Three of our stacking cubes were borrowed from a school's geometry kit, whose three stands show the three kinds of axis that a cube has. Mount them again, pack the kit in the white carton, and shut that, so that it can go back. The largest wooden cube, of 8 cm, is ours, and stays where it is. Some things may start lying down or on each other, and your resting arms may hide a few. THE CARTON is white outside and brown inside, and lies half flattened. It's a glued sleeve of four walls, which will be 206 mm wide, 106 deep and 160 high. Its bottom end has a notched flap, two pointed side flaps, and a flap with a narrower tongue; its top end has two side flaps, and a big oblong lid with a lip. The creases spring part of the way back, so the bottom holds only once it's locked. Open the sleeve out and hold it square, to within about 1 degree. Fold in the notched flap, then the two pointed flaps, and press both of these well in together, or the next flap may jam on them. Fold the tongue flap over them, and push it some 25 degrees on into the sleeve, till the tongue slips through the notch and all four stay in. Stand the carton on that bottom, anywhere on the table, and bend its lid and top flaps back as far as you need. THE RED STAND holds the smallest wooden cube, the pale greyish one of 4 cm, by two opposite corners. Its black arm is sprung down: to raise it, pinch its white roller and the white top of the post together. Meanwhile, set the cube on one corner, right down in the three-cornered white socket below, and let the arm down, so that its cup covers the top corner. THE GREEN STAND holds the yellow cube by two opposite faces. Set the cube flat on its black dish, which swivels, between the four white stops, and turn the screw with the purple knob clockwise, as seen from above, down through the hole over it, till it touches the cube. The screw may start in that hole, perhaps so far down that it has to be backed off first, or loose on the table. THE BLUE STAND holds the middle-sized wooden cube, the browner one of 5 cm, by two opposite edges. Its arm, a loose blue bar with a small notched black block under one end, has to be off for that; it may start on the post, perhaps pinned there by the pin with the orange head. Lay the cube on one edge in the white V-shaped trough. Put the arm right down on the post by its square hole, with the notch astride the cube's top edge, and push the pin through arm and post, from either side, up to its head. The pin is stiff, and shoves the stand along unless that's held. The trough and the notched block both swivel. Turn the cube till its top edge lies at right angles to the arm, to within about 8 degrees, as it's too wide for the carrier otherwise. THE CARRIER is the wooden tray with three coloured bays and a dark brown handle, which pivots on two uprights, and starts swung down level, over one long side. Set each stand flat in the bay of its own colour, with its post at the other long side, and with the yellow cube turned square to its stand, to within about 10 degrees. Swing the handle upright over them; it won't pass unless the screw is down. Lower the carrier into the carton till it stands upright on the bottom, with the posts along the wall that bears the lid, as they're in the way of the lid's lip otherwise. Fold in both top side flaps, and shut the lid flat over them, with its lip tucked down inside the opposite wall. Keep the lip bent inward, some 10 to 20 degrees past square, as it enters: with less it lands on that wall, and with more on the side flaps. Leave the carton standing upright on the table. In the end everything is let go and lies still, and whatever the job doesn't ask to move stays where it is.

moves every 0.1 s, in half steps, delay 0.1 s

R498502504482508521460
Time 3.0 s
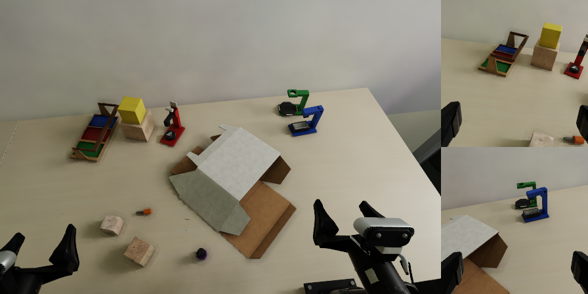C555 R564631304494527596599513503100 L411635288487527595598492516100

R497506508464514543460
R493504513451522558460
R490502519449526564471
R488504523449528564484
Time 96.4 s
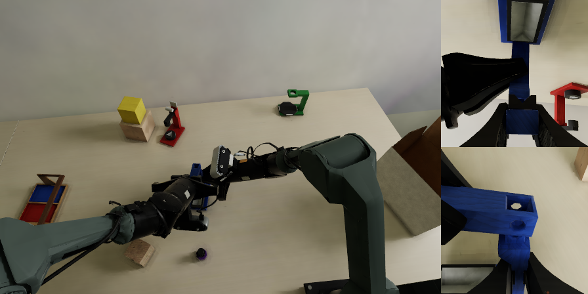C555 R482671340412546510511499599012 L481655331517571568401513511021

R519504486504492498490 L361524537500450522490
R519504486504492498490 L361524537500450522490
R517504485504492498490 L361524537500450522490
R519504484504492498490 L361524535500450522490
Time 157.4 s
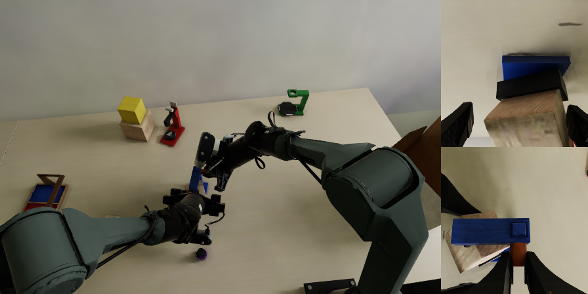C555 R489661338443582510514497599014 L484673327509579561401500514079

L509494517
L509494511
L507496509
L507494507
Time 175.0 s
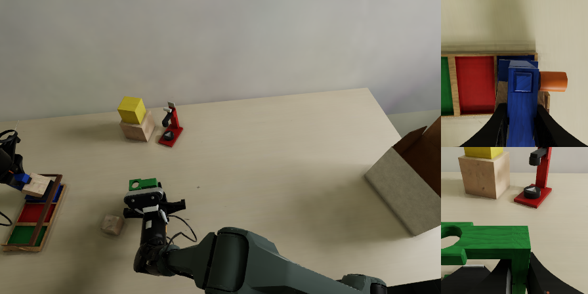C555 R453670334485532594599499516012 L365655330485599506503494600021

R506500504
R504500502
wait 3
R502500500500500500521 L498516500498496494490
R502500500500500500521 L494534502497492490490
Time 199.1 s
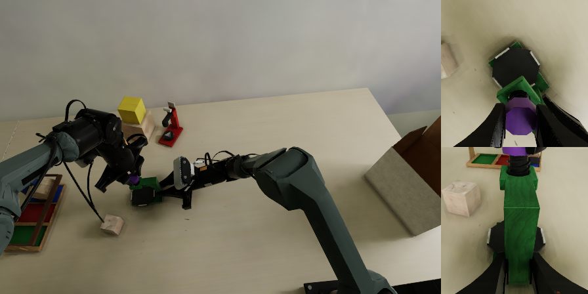C555 R452675331407534488487498599022 L442654329499600501564500577026

L502510502502630504490
L502510502502628504490
L502510500502628504490
L502510502504628504490
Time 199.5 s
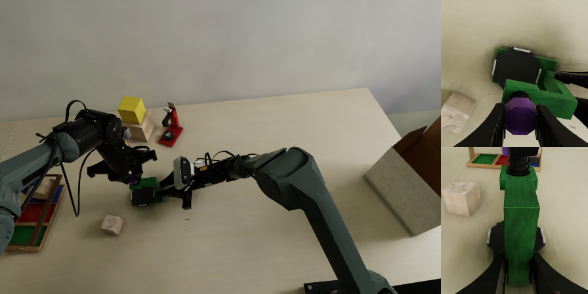C555 R452675331407534488487498599022 L442655329499600502599501514026

L502510502504628504490
L502510502502628504490
L502510502502586502490
L500510502502544500490
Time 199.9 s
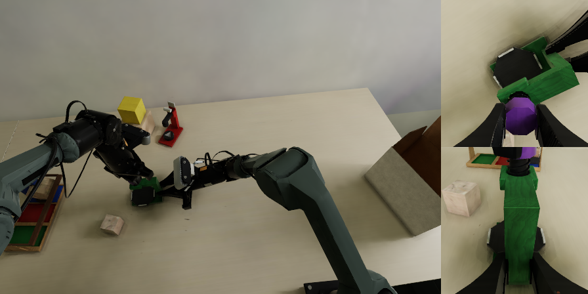C555 R452675331407534488487498599022 L441655329499600503589502454026

L502508502500512498490
L502508502
L502508502
L502508502
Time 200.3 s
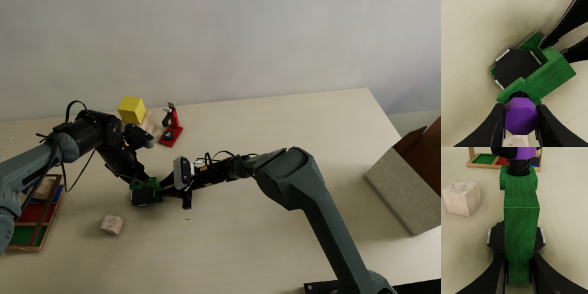C555 R452675331407534488487498599022 L441655329499600503583503444026

L502508502
L502508500
L500504500
L500500500500500500490
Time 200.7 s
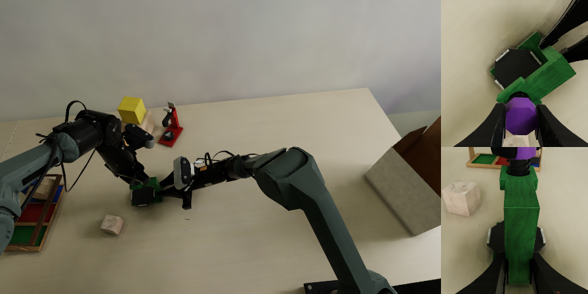C555 R452675331407534488487498599022 L441655329499600503582502443026

L500500500500500500525
L500502500500500500525
L500500500500500500516
L500496498
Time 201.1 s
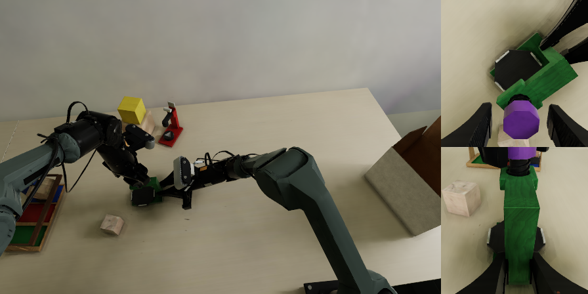C555 R452675331407534488487498599022 L441656329499600503582502443049

L500494498
L500494500
L500494498
L500494498
L500496498
L500452502513498491500
L499410508525498484500
L499410556528490482540
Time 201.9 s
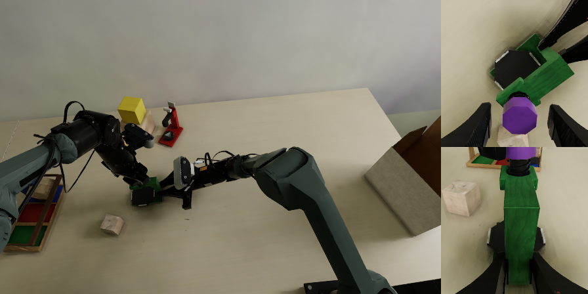C555 R452675331407534488487498599022 L441650329503600509583503444049

L494434604525482486540
L486462641521474490528
L479482653519470490508
L470494650517466489500
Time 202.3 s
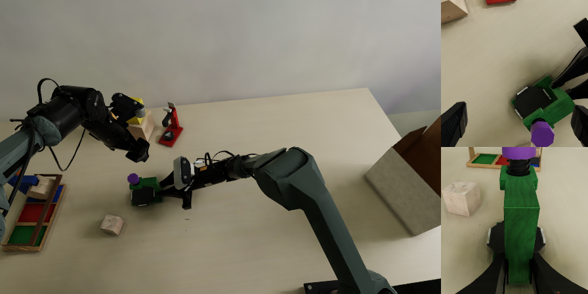C555 R452675331407534488487498599022 L440641350508597524588505453091

L464498648515466489500
L455502639515466489500
L449506632517468489500
L442512622517468489500
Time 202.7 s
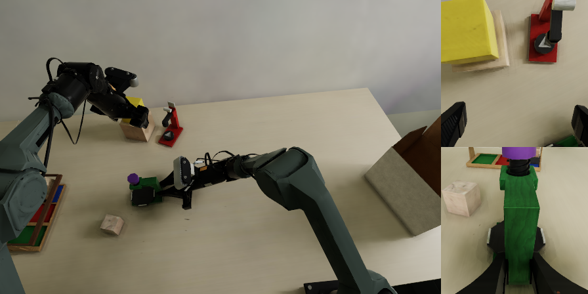C555 R452675331407534488487498599022 L434641374508593536595504470091

L438514615517468489500
L458510573511476493500
L479506532504486496500
L493502507500494498500
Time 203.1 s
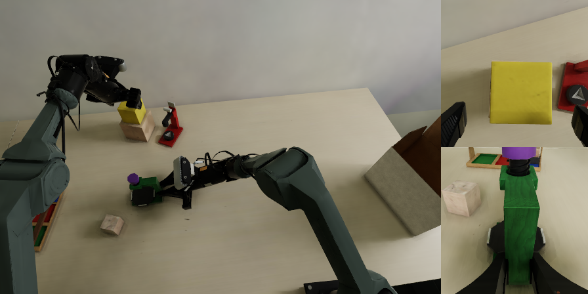C555 R452675331407534488487498599022 L426644388506590543599501484091

hold
hold
hold
L504518504
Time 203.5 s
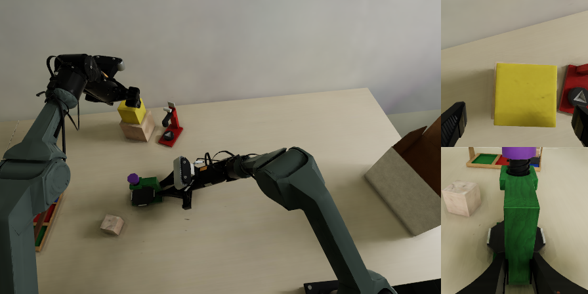C555 R452675331407534488487498599022 L426644389506590543599501484091

L508532505500500500500
L510540505
L512538505502504500500
L511526507
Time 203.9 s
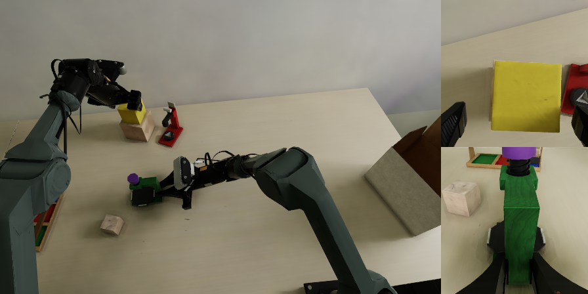C555 R452675331407534488487498599022 L426649388506591542599501485091

L509518509
L509514511
L509518511
L509520511
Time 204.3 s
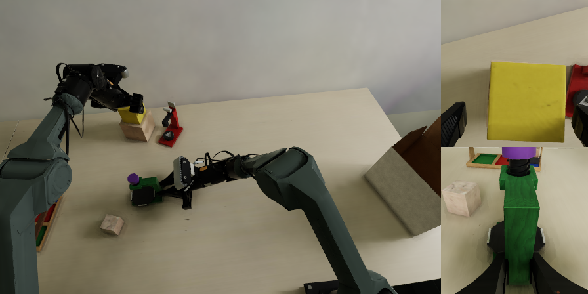C555 R452675331407534488487498599022 L426652389506591542599501485091

L511516513
L509508513
L509500511
L509496509
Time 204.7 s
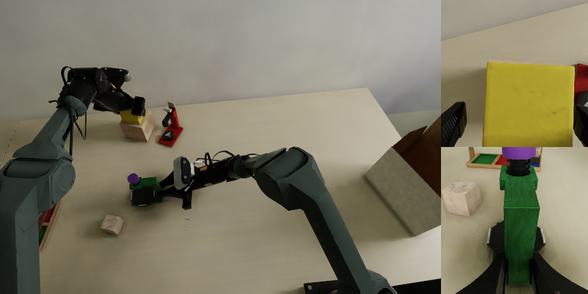C555 R452675331407534488487498599022 L426655390506591541599501485091

L509496509504502500460
L507496509504502500460
L507496507504502500469
L506498504504502500488
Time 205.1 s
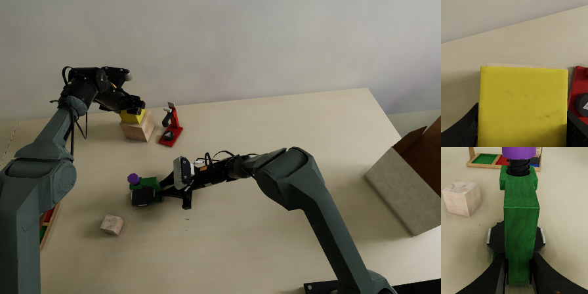C555 R452675331407534488487498599022 L427654390506590542599501485058

L504500502502502500488
L502500500500502500488
hold
hold
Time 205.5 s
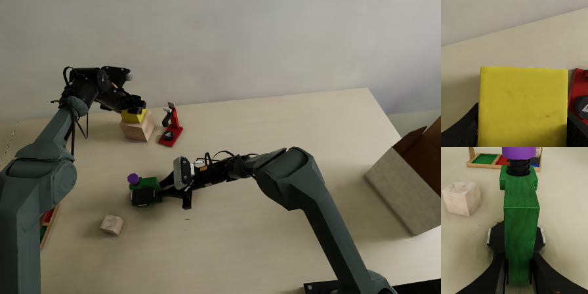C555 R452675331407534488487498599022 L427654391506590543599501484058

hold
hold
hold
hold
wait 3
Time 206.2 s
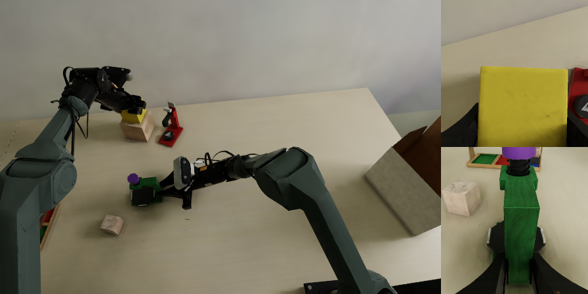C555 R452675331407534488487498599022 L428654391506590543599501483058

hold
L495478492500506502490
L491458483498514504490
L482464450493542509490
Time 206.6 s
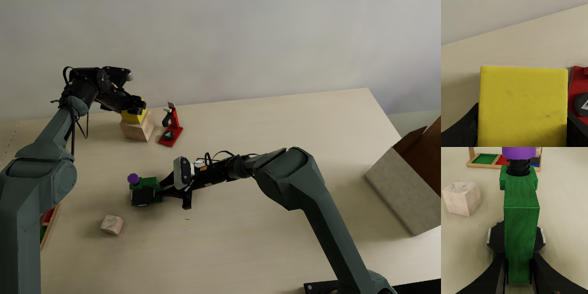C555 R452675331407534488487498599022 L428654390507591541598501480058

L474474426493564513490
L466488405493578513490
L464502395495582512490
L473506389501582508490
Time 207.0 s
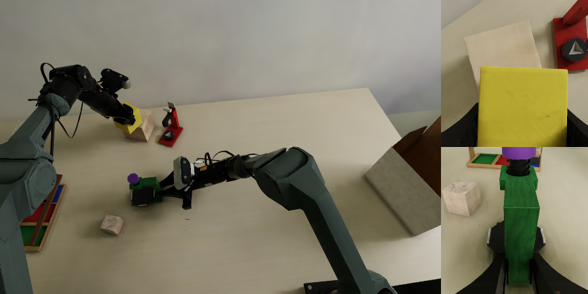C555 R452675331407534488487498599022 L424651374517594529582503442058

L481506386506580504490
L488518383508574499490
L492530381506570497490
L496552377502564494490
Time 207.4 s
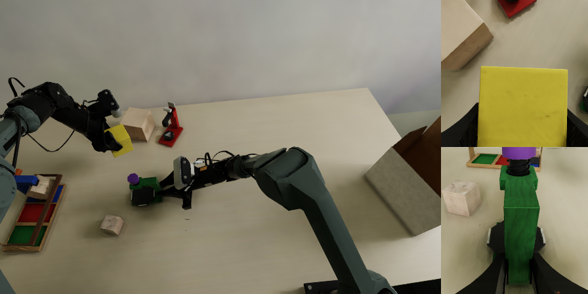C555 R452675331407534488487498599022 L422654354530594520548503413058

L498566375501558492490
L505574370499552490490
L507576364499548488490
L505548410501530492490
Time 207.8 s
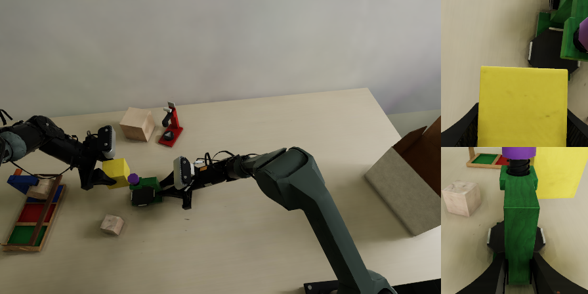C555 R452675331407534488487498599022 L423666332540592507518500402058

L500520456502514496490
L497502490
L496498498
L497500494
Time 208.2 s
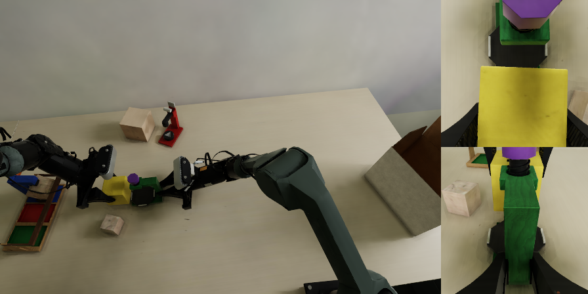C555 R452675331407534488487498599022 L423668328542591505511501401058

L497500494
L497500494
L498500496
hold
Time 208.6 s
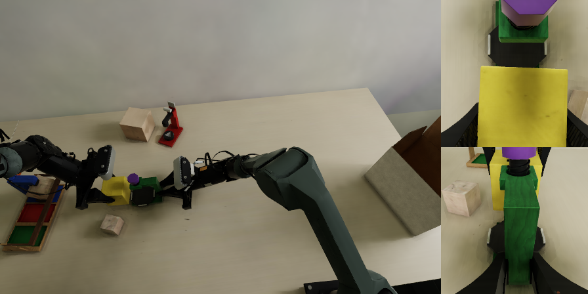C555 R452675331407534488487498599022 L423668327542591505512500401058

hold
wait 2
L510506503502494500490
L521512508504490502490
L525512508502492502490
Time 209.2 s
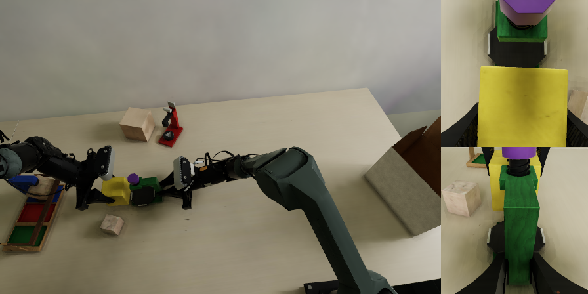C555 R452675331407534488487498599022 L423669327541591508514502401058

L528510506
L536504505
L544504504
L548502504
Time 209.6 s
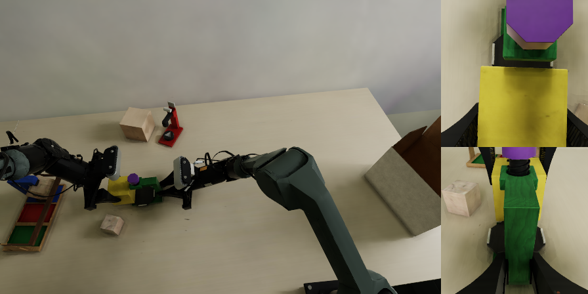C555 R452675331407534488487498599022 L428670328540591509515503401058

L544502504
L536502503
L524502502
L520502502
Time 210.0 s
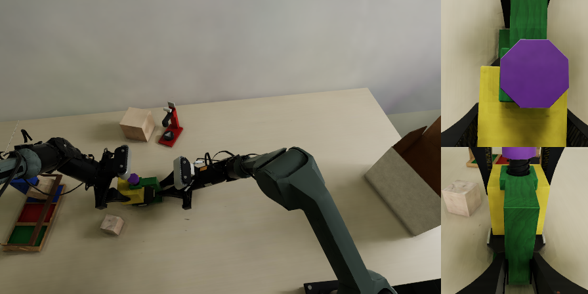C555 R452675331407534488487498599022 L433670328540591509515503401058

L520502502
L524502502
L524502502
L524502504
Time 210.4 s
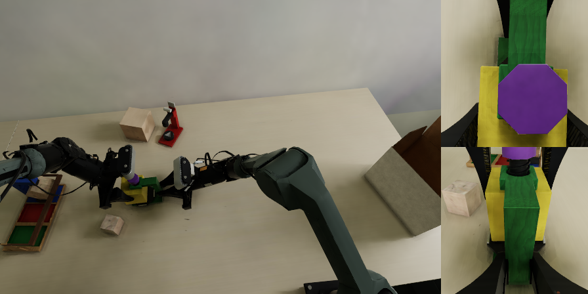C555 R452675331407534488487498599022 L435670329540591509515503401058

L518502503
L514502503
L508502503
L508502503
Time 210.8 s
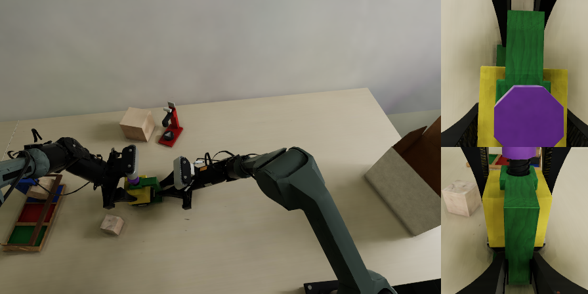C555 R452675331407534488487498599022 L437670329540591509516502401058

L506502502
L506502502
L506502502
L504502504
L502502504
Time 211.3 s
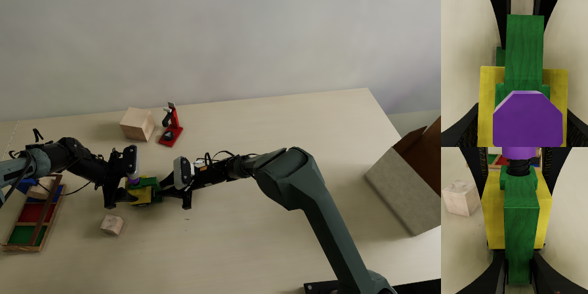C555 R452675331407534488487498599022 L438670329540591508516502401058

hold
hold
hold
L502500500498500496490
L504500500497502492490
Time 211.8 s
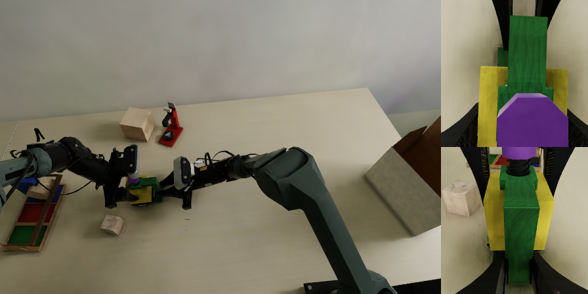C555 R452675331407534488487498599022 L438670329540591508516502401058

L504500498495504490490
L504500494493506489490
L501500492495504492490
L499500492496504496490
